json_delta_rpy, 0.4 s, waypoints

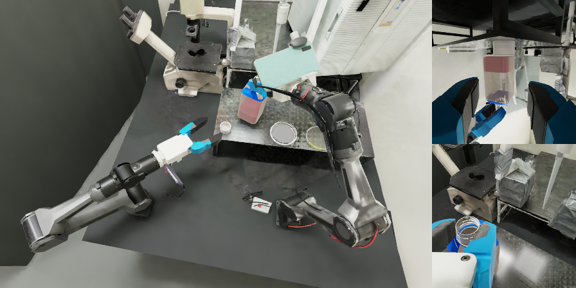R 326 -116 360, 76 36 -55, 43 -90 0, 36. L 224 24 227, 64 -76 -13, 77 64 0, 66. Camera -198 -4 907, 47 1 -88, 6 -100 2

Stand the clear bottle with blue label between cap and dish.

{"right": {"position": {"x": -53.3, "y": -5.3, "z": 5.6}, "rotation": {"roll": 1.1, "pitch": -2.3, "yaw": 3.5}, "grip": 0.00}, "left": {"position": {"x": -0.1, "y": -0.1, "z": -0.3}, "rotation": {"roll": 0.1, "pitch": 0.0, "yaw": 0.0}}}
